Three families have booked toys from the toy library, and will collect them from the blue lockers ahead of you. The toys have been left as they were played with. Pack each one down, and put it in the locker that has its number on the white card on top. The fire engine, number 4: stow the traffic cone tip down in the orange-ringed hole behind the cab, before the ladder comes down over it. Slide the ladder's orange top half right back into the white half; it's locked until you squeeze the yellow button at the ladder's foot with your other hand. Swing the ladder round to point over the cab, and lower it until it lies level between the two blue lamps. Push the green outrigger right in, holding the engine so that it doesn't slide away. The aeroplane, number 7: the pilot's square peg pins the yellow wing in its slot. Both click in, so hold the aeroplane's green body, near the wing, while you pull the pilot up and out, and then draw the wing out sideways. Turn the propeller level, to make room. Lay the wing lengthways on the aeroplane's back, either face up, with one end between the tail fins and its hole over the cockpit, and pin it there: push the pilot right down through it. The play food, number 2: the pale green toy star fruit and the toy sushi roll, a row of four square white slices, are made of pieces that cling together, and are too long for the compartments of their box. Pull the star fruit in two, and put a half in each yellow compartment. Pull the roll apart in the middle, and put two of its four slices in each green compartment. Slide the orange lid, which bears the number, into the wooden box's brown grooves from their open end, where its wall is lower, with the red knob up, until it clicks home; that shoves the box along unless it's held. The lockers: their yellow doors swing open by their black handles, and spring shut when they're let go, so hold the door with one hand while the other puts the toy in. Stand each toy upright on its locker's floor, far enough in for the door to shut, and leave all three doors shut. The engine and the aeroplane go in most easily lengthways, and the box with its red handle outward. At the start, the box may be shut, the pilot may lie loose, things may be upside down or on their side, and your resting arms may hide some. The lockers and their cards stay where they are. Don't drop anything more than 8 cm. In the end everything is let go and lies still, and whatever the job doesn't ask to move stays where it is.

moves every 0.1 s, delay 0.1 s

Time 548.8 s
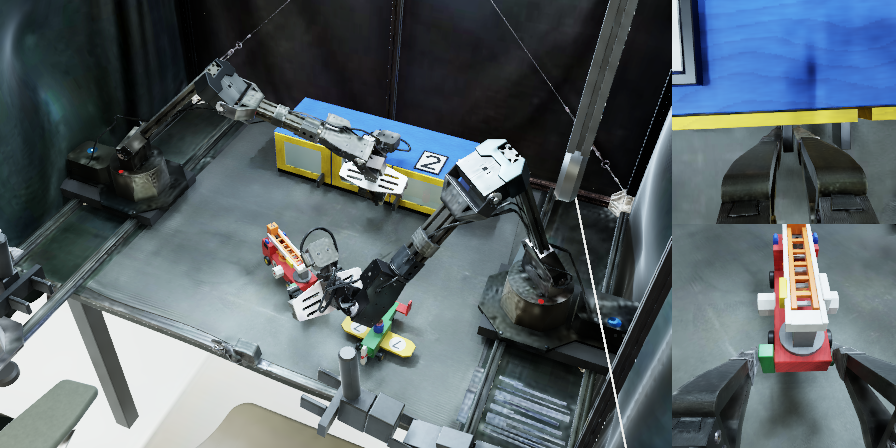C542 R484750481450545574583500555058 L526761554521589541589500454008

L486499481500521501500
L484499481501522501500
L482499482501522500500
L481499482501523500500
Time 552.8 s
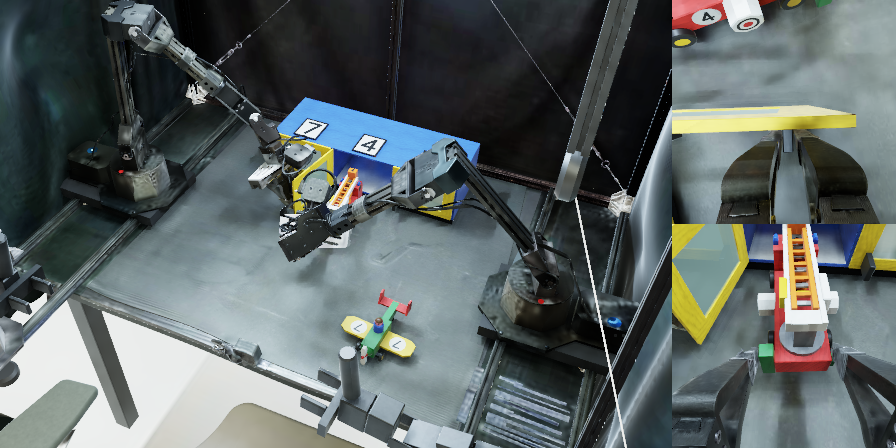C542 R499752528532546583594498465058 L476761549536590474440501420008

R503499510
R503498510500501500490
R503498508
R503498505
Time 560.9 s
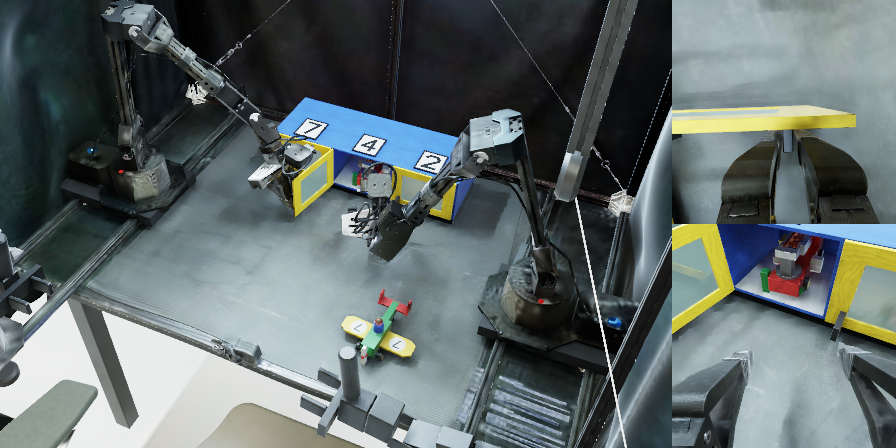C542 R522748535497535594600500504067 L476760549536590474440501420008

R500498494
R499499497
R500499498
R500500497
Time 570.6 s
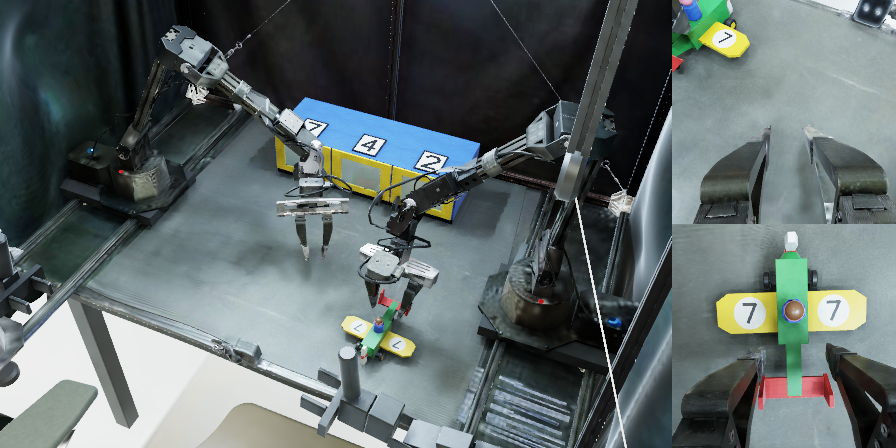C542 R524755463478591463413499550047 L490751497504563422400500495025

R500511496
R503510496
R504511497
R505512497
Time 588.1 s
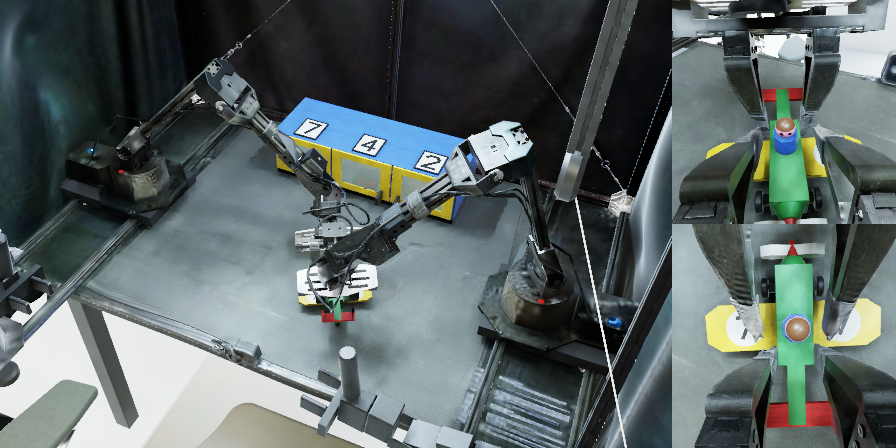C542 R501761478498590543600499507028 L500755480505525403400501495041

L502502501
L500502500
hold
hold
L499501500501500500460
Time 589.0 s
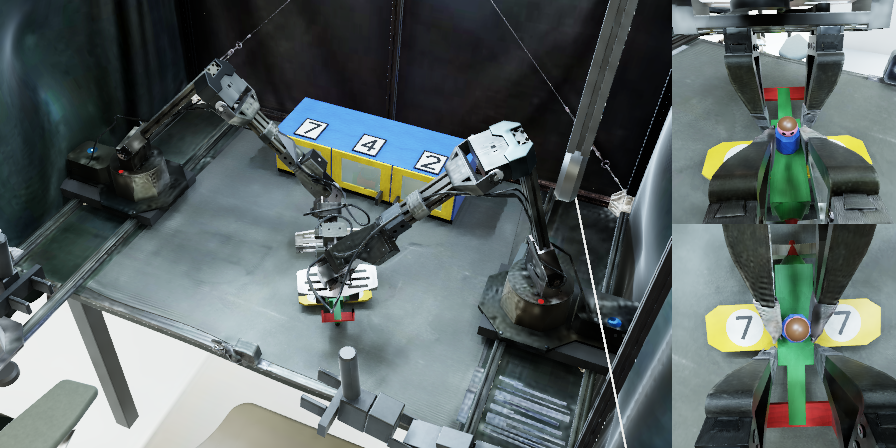C542 R501761478498590543600499507028 L500755480506526404400500494018

L500500500500500500483
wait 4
L499496500
L500492501
L499486501
L499480500
L500471500
L501463500
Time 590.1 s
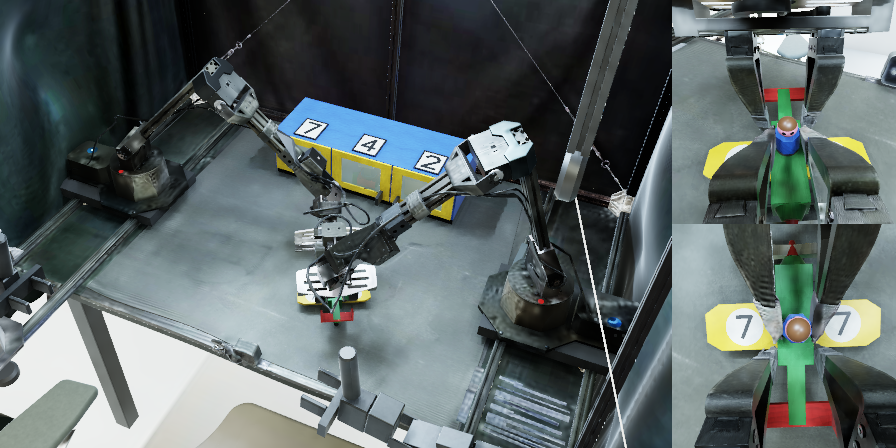C542 R500761478497590543600500507028 L500754480505527404400499494018

L500474501
L500485501
L499494501
L500494501
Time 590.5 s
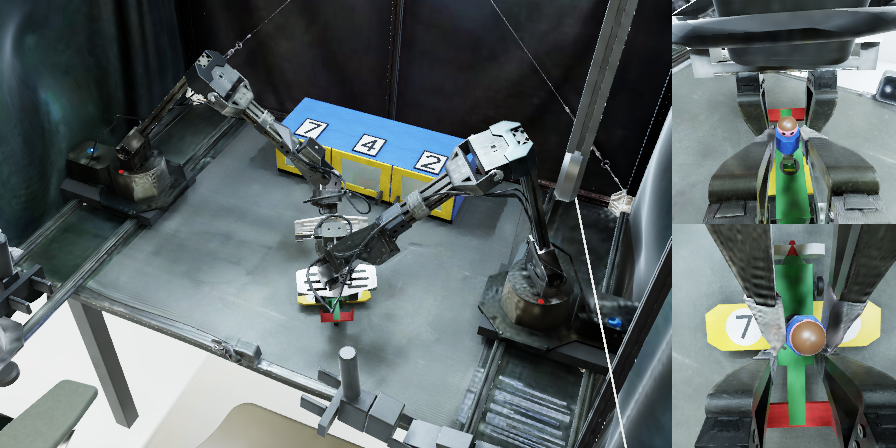C542 R500761478496590543600501507028 L500747480505526404400500494018

L500495501
L500495501
L500497500
hold
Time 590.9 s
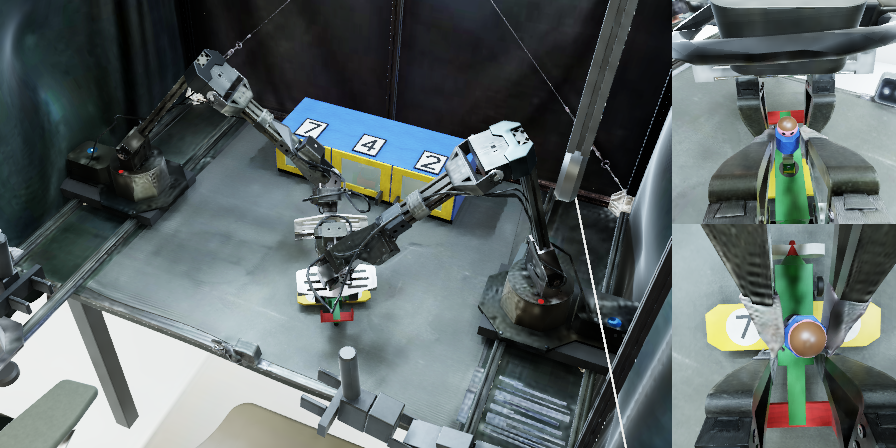C542 R500761478496590543600501507028 L500746480505526404400500495018

hold
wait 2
L515500506500495500490
L529500512500490500490
L539501515500487500490
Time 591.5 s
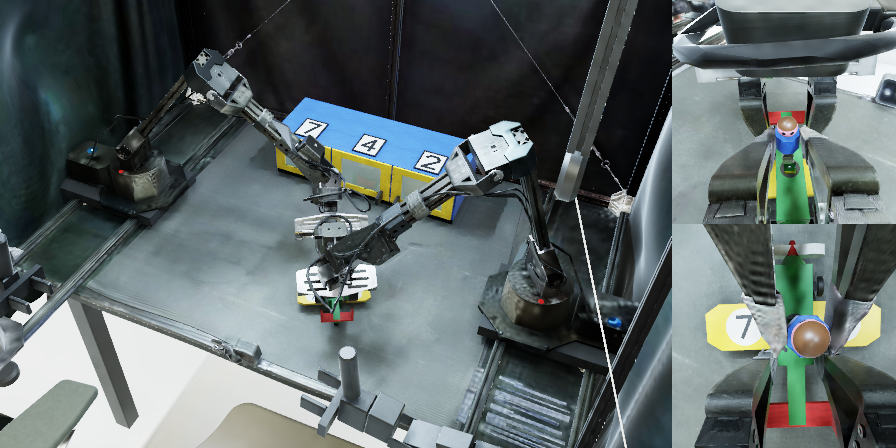C542 R500761478496590543600501507028 L501745480507526404400500492018

L544506518500485500490
L545511518500484500490
L541514516500486500490
L540518515500487500490
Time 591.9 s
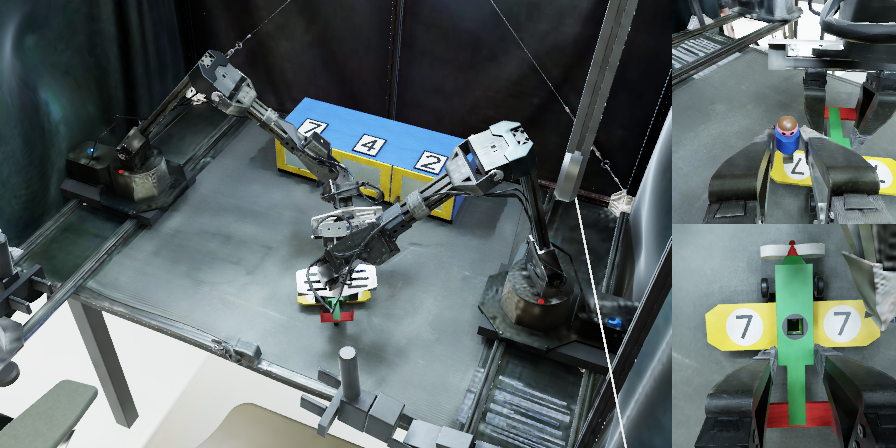C542 R500761478496590543600501507028 L515746485523526406403500476018

L536519515500488500490
L531519513500490500490
L524515511501492500490
L519515508501494500490
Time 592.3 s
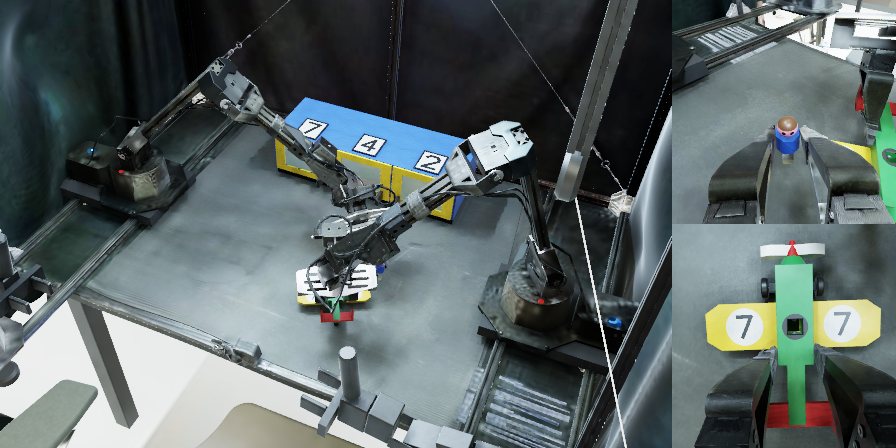C542 R500761478496590543600501507028 L525751489534526410407499464018

L515516506500495499490
L513515506500496499490
L512514506501497499490
L509512506
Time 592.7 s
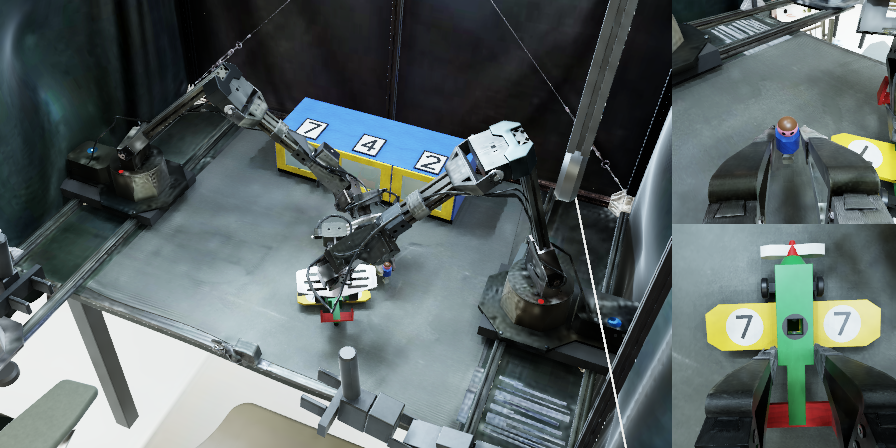C542 R500761478496590543600501507028 L528755490538526411408499460018

L507512505
L506512504
L505513503
L505510503
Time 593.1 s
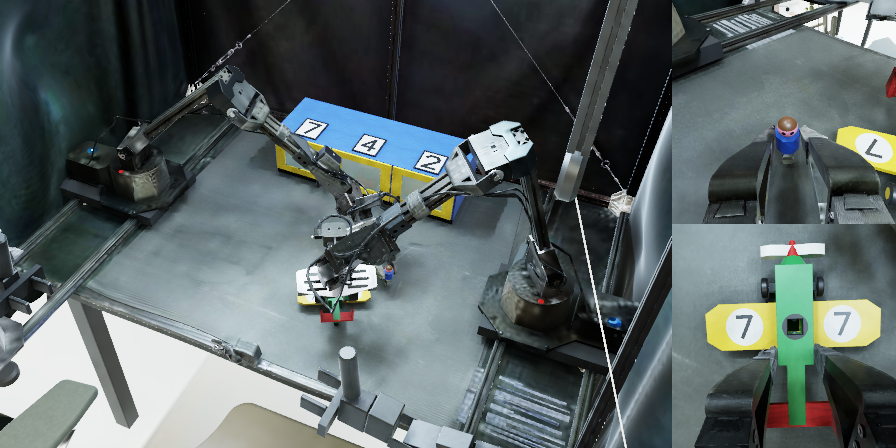C542 R500761478496590543600501507028 L529757490539527412409499459018

L505507504
L505506504
L505505504
L505504503
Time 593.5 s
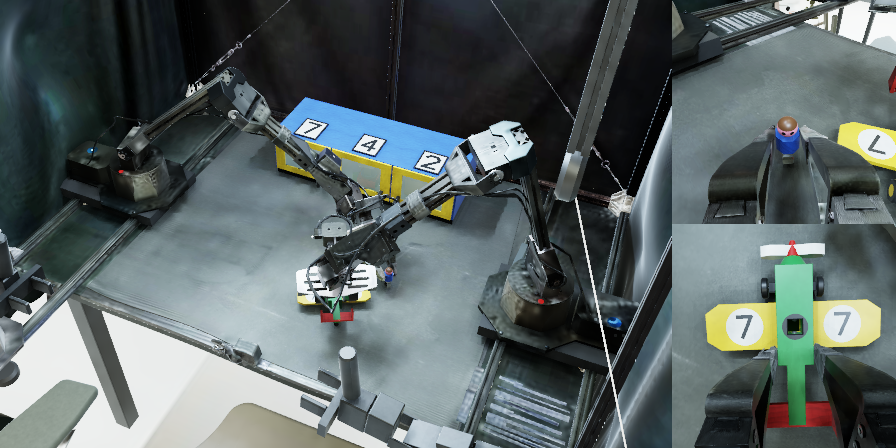C542 R500761478496590543600501507028 L529759490539527412409499459018

R501499502 L505504503
L504503503
L503501504
L501502502
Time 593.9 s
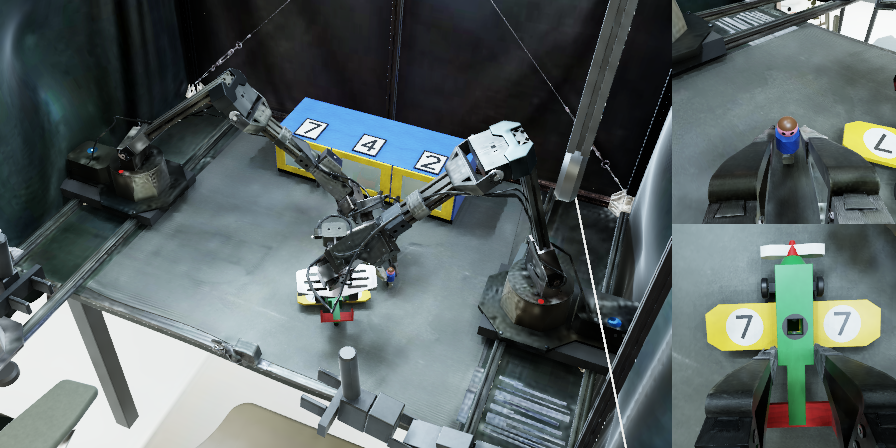C542 R500761478496590543600501507028 L530759491540526412409500459018

L500502501
L501502501
L501502501
hold
hold
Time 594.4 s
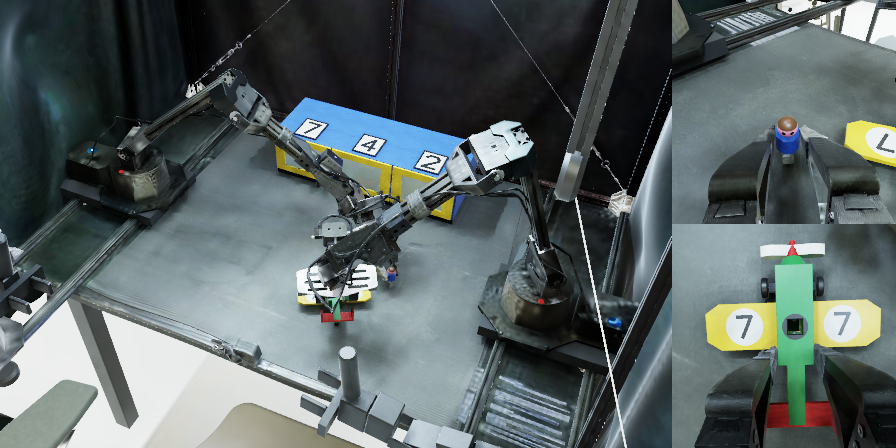C542 R500761478496590543600501507028 L531759491540526412409500459018

hold
L499502500
hold
L500502501
L499502500
L499502501
L499502500
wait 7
L499501500500500501522
L499500500499500500522
L500500500500500500518
L500495499
L499495498
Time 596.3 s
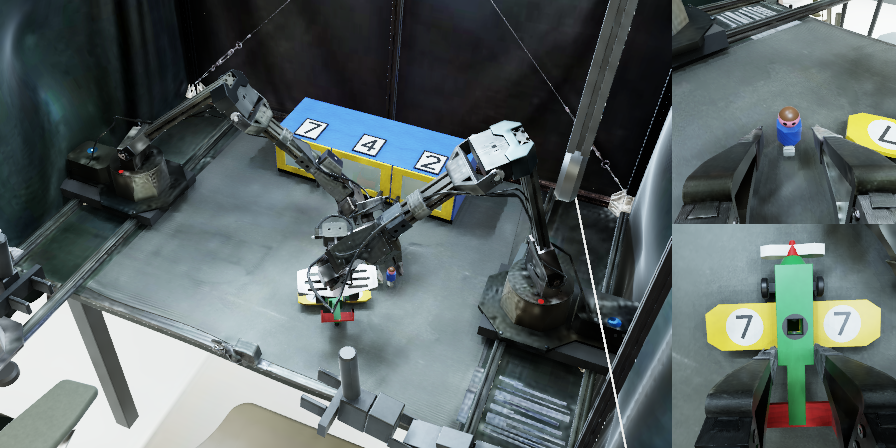C542 R500761478496590543600501507028 L531761492540527413409500458039

L500494497
L500494498
L494488508499500500500
L488481518499499500500
L480479519500493501520
L474482515502487501520
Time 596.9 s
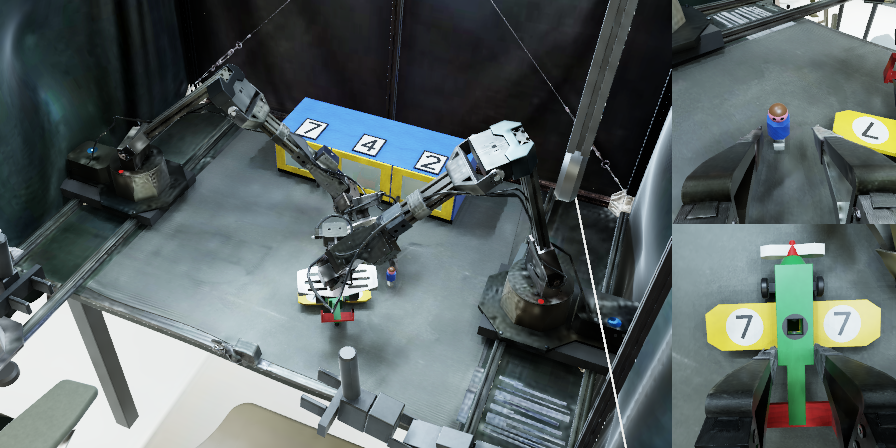C542 R500761478496590543600501507028 L527759494540527413410498457044

L465487503503483503511
L460491495503482505500
L469495491502488504500
L470496493502487505500
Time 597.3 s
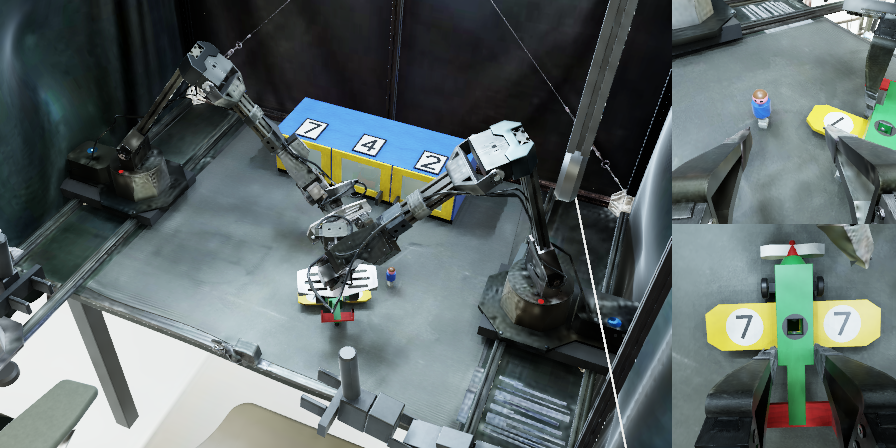C542 R500761478496590543600501507028 L516754497556532423420497440059

L467496496502483505500
L463496495502482505500
L461498491502483506500
L466499493502484506500
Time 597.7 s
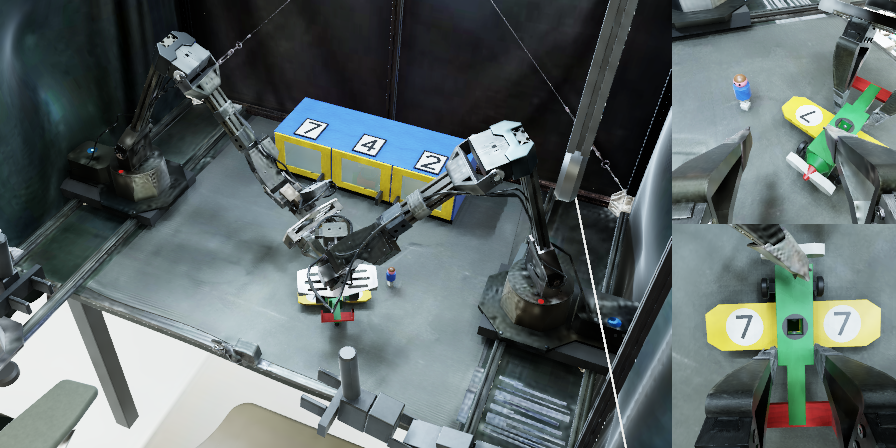C542 R500761478496590543600501507028 L506752496568536437433496426059

L470500495502484506500
L475501494502485506500
L477502492502486506500
L480503491501486505500
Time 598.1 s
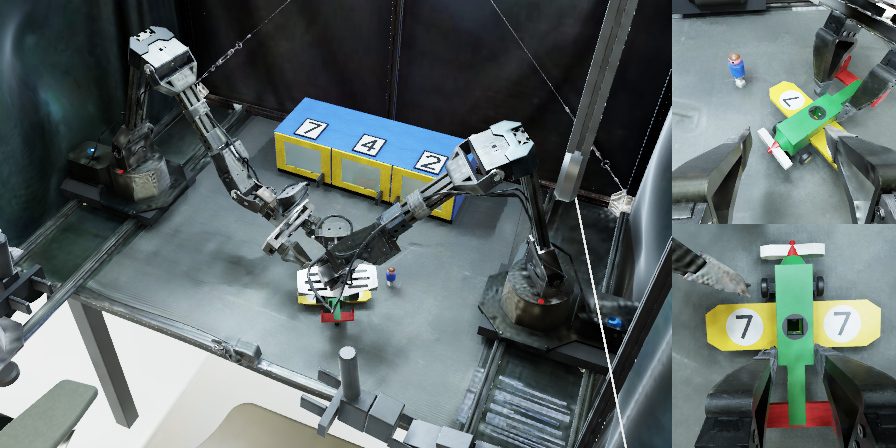C542 R500761478496590543600501507028 L496751495577542452449496414059

L482503490501486505500
L485504489502487505500
L489501487501486505500
L492499482500486505500
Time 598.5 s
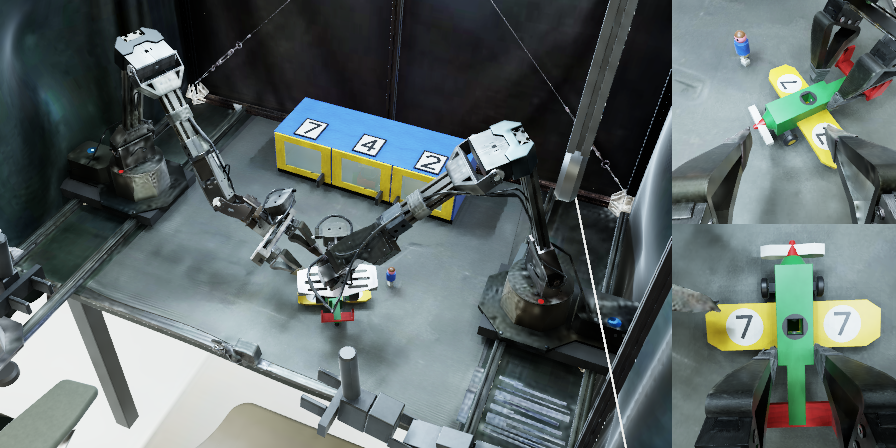C542 R500761478496590543600501507028 L491752493582548468465497406059

L493499481500485504500
L492502479502484505500
L492504479502483505500
L492505478502482506500
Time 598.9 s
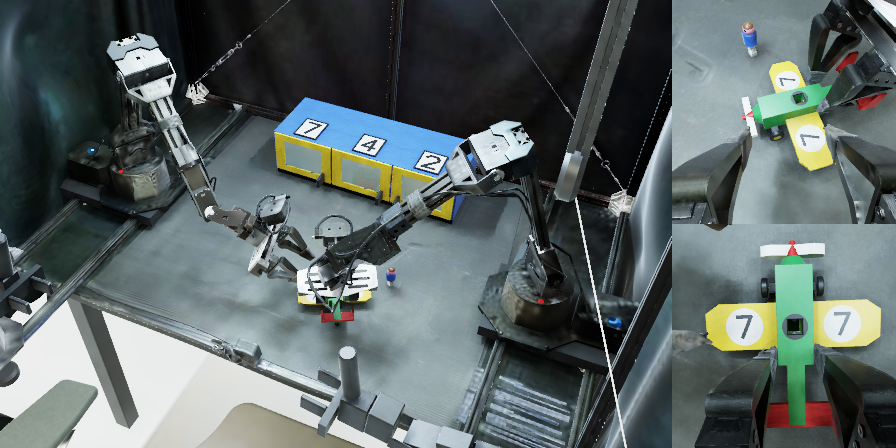C542 R500761478496590543600501507028 L488751488584552486484498401059

L493506480502483505500
L495506484502488504500
L498508488501494502500
L502509492
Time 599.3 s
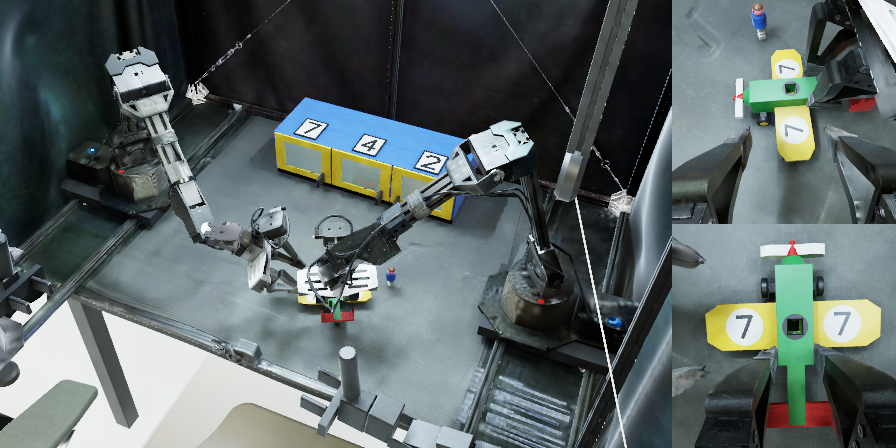C542 R500761478496590543600501507028 L486752484582558503504499400059

L504510493
L505509494501500499500
L505509494
L505509494
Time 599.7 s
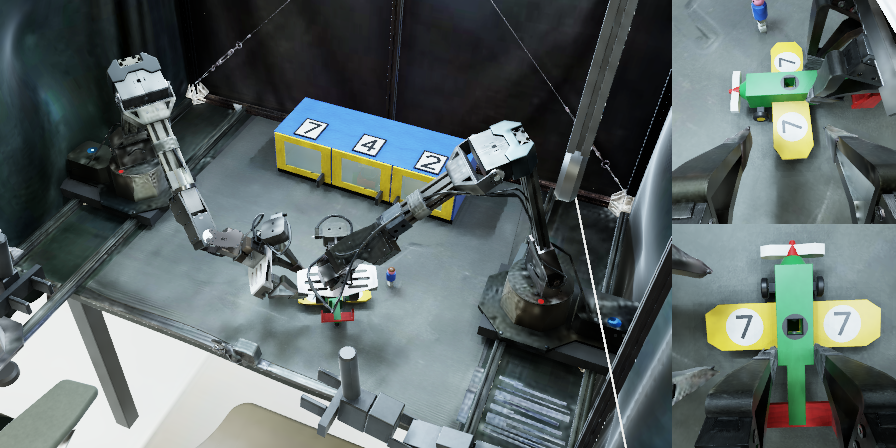C542 R500761478496590543600501507028 L486755483581558505506500400059

L505506494
L504504494
L504503495
L503502495
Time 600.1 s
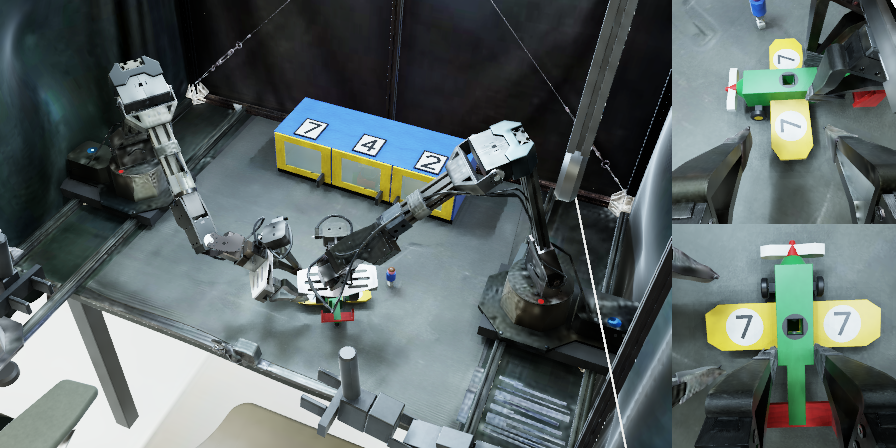C542 R500761478496590543600501507028 L486757483581558505506500400059

L504502496
L502500496
L501500498
hold
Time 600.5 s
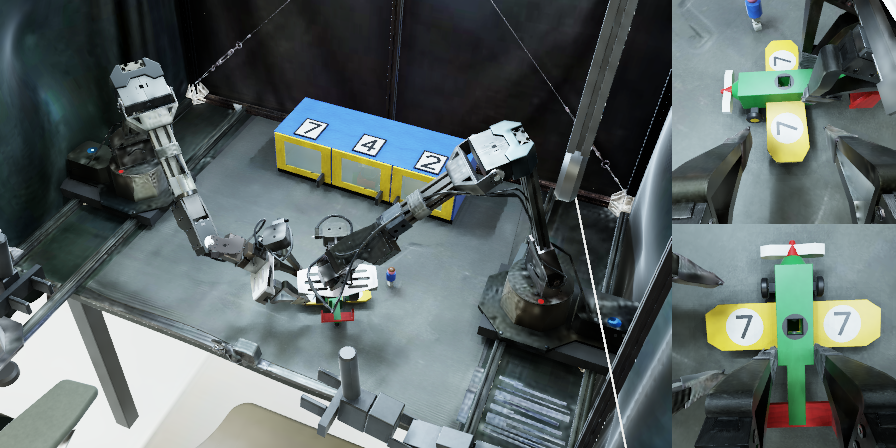C542 R500761478496590543600501507028 L487757482582558504505501400059

hold
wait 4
L502506500
L504511501501499501500
L505512502
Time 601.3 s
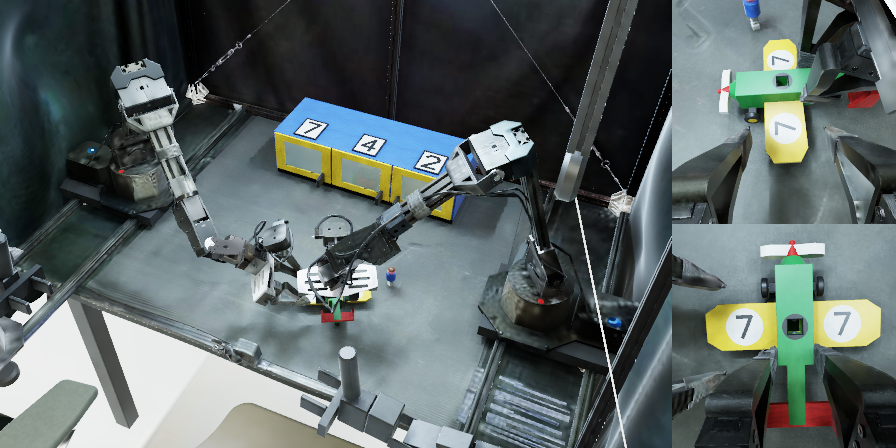C542 R500761478496590543600501507028 L487759481582558504505501400059

L505510504
L505508504
L505508503
L505507503
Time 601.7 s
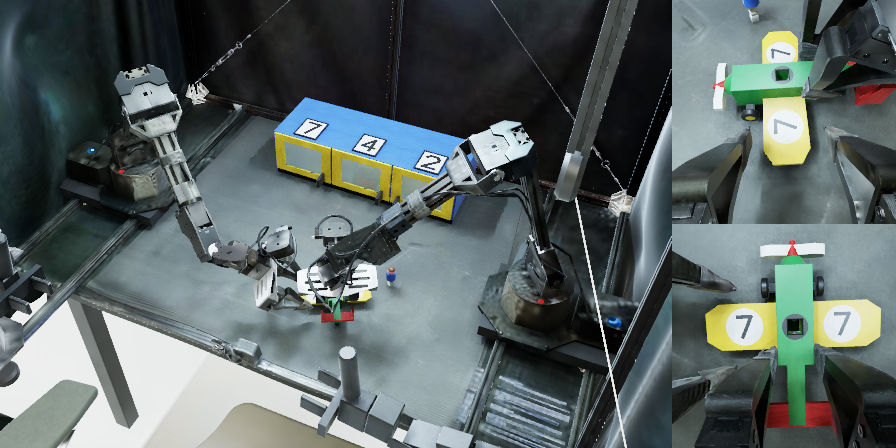C542 R500761478496590543600501507028 L488761481581558505505501400059

L505508502
L505505501
L503504502
L502501503
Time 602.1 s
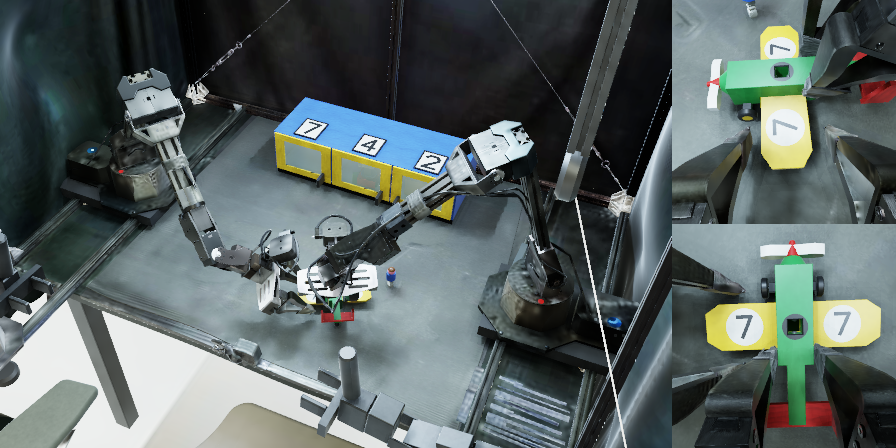C542 R500761478496590543600501507028 L489764481581558505505501400059

L502500502
L502500502
L502500502
L502499502
L501499502
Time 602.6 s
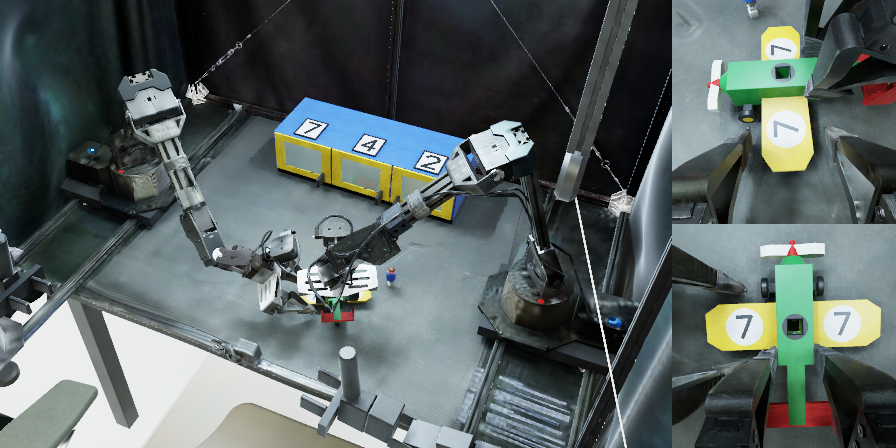C542 R500761478496590543600501507028 L490764482581558505505501400059

hold
hold
L499499500500500499460
L499500500499500500460
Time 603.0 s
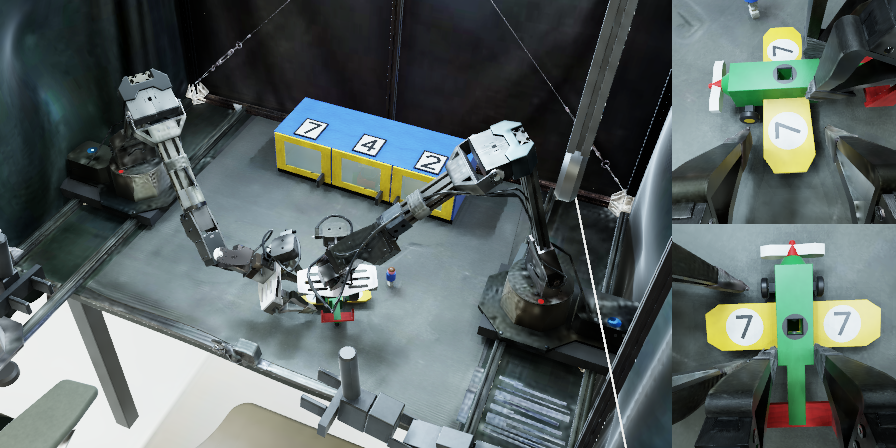C542 R500761478496590543600501507028 L490764482581558505506501400053

L499500500500500500460
L500500501500500500461
L499500500500500500461
L499501501500500500461
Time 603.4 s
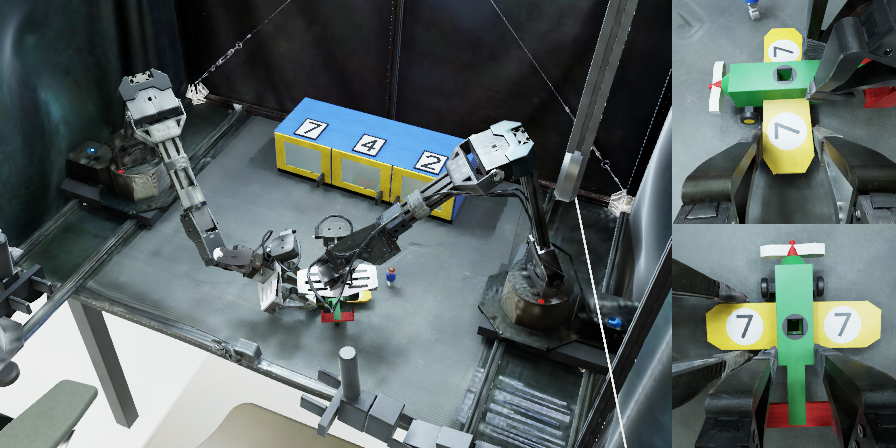C542 R500761478496590542600501507028 L490764482581558505506501400040

hold
hold
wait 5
L495500500
L490500499
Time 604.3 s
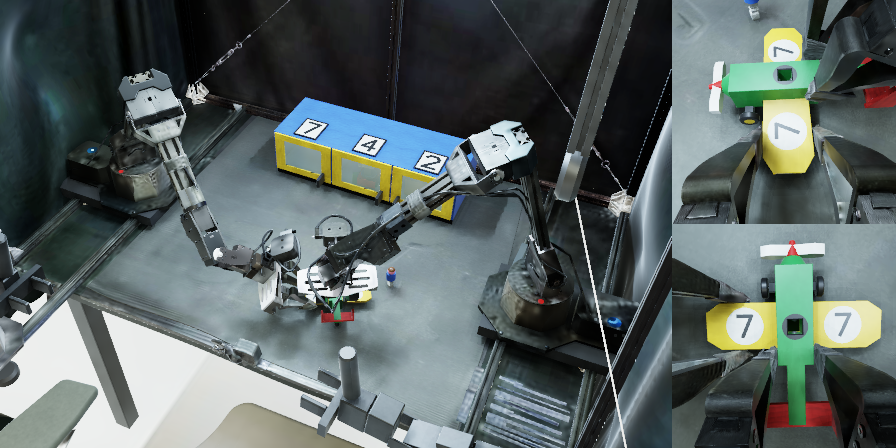C542 R500761478496590542600501507028 L490764482582557505506501400040

L483500498
L477500497
L472500496
L471501497
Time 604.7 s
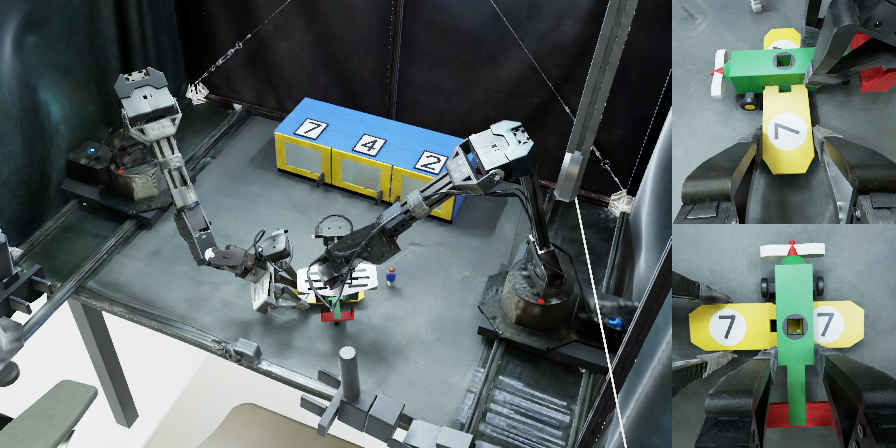C542 R500761479496590542600501507028 L485764482582557505506501400040

L471500498
L470500498
L471499497
L475499498
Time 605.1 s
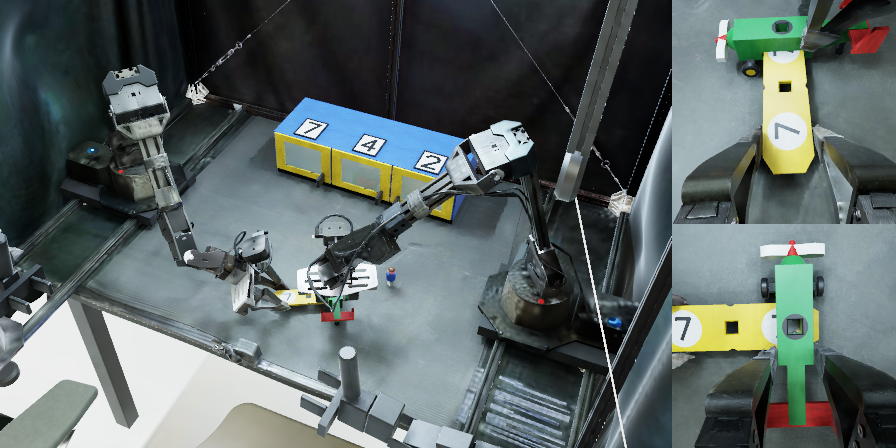C542 R500761479497590542600501507028 L476764481582558505506501400040

L480498498
L487498497
L489498497
L489499498
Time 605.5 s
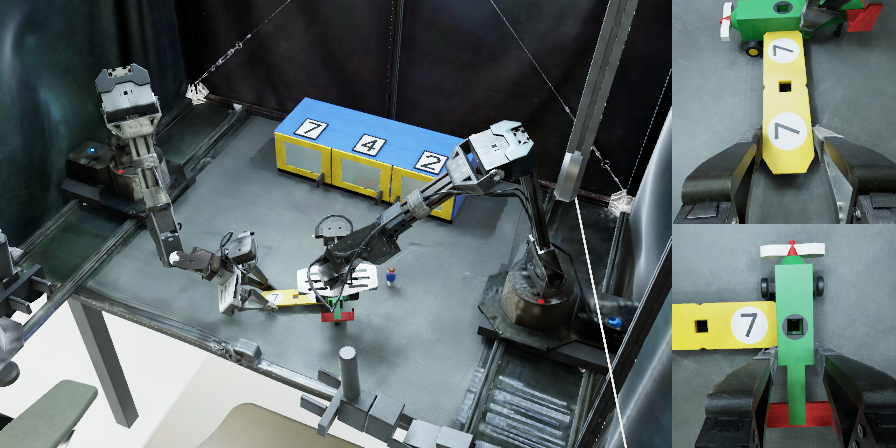C542 R500761479497590542600501507028 L470764481581558506506501400040

L488498498
L488498497
L489498498
L489498497
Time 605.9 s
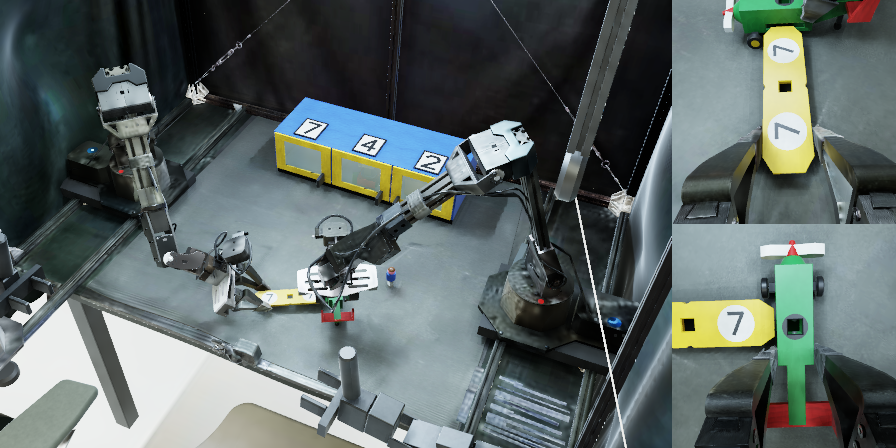C542 R500761479497590542600501507028 L467765481581558506507501400040

L491498497
L494498497
L497497498
L497497498
